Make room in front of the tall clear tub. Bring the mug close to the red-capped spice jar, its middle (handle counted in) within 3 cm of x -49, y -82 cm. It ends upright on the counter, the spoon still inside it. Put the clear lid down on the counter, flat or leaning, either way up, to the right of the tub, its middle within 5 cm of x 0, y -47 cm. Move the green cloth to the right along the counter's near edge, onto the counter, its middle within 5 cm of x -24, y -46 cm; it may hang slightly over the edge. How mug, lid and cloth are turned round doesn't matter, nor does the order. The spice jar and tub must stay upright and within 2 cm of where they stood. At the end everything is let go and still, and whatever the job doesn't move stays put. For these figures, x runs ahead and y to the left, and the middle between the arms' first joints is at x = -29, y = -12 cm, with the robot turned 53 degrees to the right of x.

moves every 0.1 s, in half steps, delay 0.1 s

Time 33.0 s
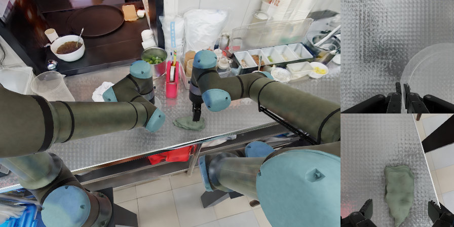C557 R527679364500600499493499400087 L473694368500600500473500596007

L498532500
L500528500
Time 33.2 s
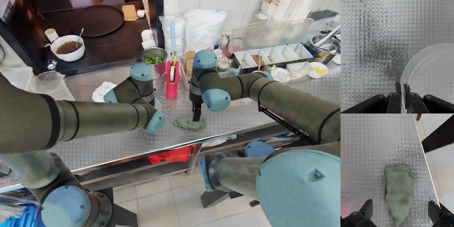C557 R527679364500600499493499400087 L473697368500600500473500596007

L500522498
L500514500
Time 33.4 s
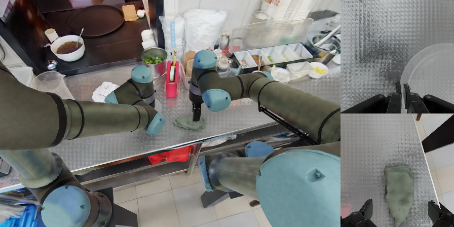C557 R527679364500600499493499400087 L473699368500600500473500596007

L498508500498498500520
L498504500498498500520
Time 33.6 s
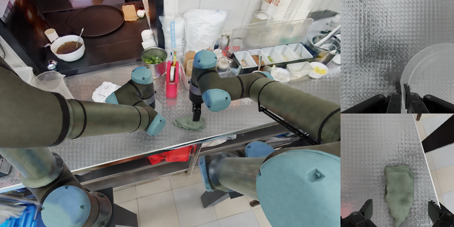C557 R527679364500600499493499400087 L474700368500600500473500596007

L498500500500498500520
L500500500500500500507
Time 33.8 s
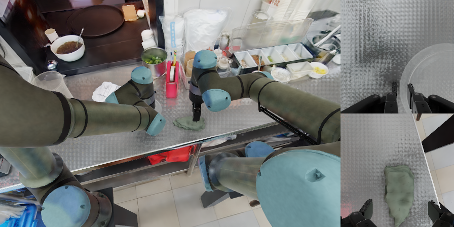C557 R527679364500600499493499400087 L473701368500600500472500596023

hold
hold
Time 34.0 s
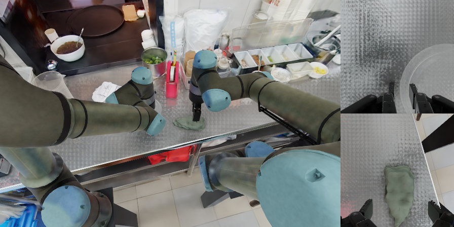C557 R527679364500600499493499400087 L473701368500600500472500596027

hold
hold
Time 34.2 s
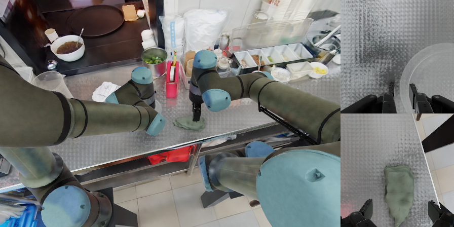C557 R527679364500600499493499400087 L474701368500600500472500596027

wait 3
L498464500
L498428500
L502396502
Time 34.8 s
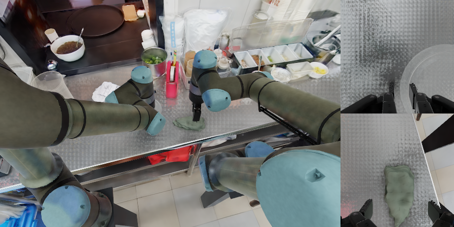C557 R527679364500600499493499400087 L473697368500600499472501596027

L502398500
L502398500500500498540
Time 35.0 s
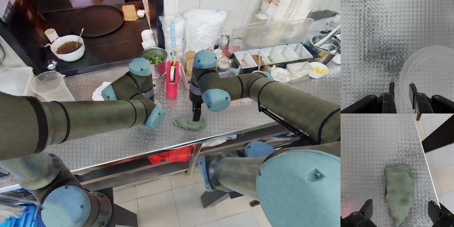C557 R527679364500600499493499400087 L473688368500600499472501596027

L502400500500500498540
L502434502500500498540
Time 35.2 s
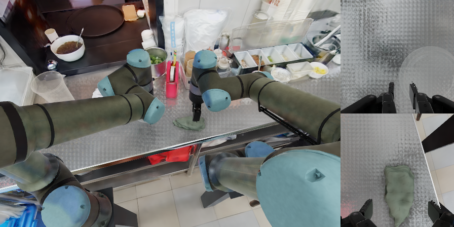C557 R527679364500600499493499400087 L473679368500600499472501596034

L500472502502500500540
L500500500502500500534
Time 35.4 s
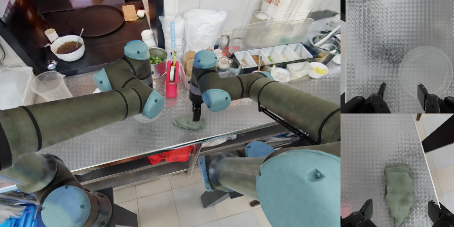C557 R527679364500600499493499400087 L473673368500600499472501596060

L500500500502500500522
L502498500500502500509
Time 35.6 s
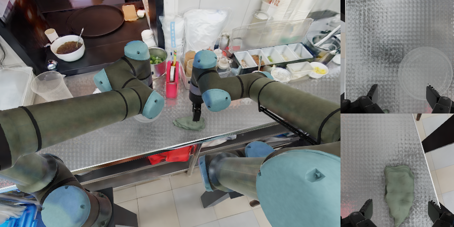C557 R527679364500600499493499400087 L473673368500600500472500596083

hold
hold
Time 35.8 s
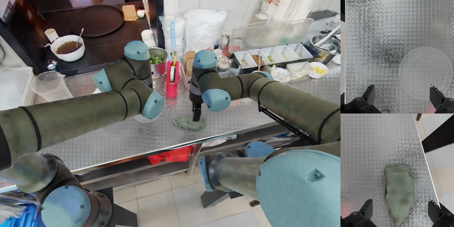C557 R527679364500600499493499400087 L473673368500600500472500596088

hold
hold
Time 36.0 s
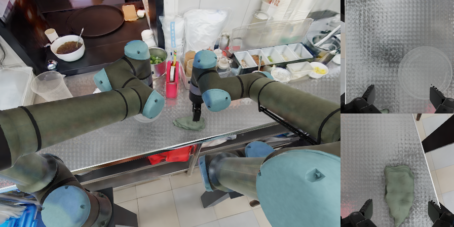C557 R527679364500600499493499400087 L473673368500600500473500596088

hold
hold
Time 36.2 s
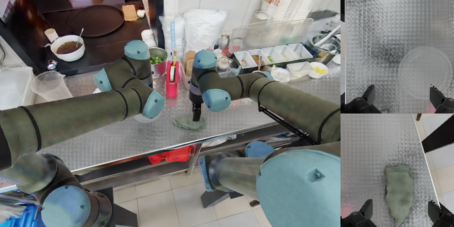C557 R527679364500600499493499400087 L473673368500600500472500596088

hold
hold
